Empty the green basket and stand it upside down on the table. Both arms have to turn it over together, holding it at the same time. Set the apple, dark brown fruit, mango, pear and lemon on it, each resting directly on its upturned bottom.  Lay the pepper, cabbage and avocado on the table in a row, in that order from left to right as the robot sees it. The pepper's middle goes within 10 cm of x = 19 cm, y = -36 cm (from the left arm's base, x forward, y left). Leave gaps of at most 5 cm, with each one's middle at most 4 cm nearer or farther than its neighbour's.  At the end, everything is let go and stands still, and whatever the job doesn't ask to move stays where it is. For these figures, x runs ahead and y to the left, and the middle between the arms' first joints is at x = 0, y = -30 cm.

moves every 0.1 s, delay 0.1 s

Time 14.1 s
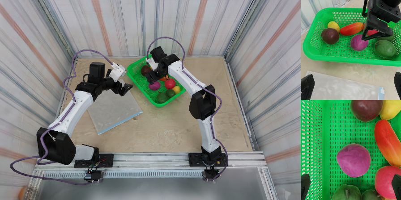C560 R504703406476592532580500560095 L469680383561557555568498427096

R500505500 L505495498
R500505500 L503498499
R500504500
R500504501
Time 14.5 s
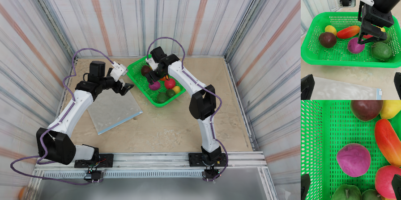C560 R504704406476592532580500560095 L471678382563556553566498425096

R500503501
R500503501
R500503501
R500503501
R500503501
R499503501
R500503501
R499502501
hold
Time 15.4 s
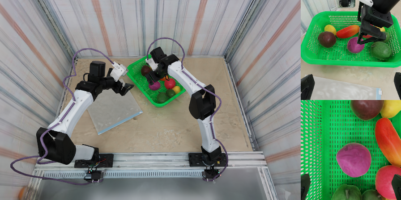C560 R504705406477592532580500560095 L471679382563556553566498425096

hold
R500498501
R500498501
R500513503501500499500
R501528505502500498500
R500531505502500498500
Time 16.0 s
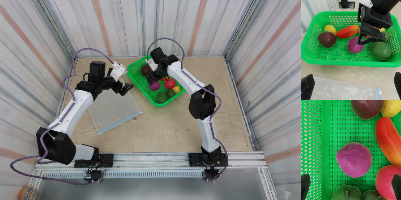C560 R504707405477592531580500560095 L471679382563556553566498425096

R499534509504499498500
R496532515507499499500
R496525515507499499500
R495529515506499500500
